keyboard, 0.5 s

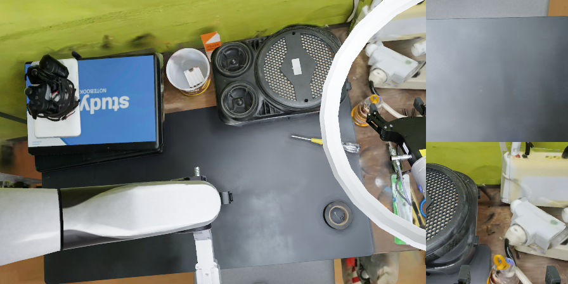R 240 663 158, -9 60 80, 99 1 11, 69. L -111 818 -2, 0 100 1, -99 0 -12, 40. Camera 856, -13 98 16, 99 13 0

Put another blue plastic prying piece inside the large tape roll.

L> f17 s3 x5
